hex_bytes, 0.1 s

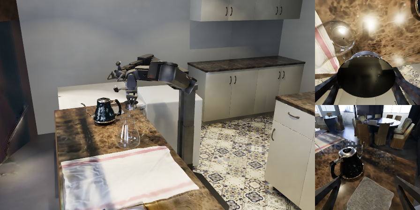R -337 557 2094, -56 26 -78, -81 0 58, 99. L -162 586 1645, -2 100 -1, -15 1 99, 90. Base. Camera 811, 0 34 94, 100 0 0

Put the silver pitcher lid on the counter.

80080080080080080002E7E088C85D7F27ED880841800800800
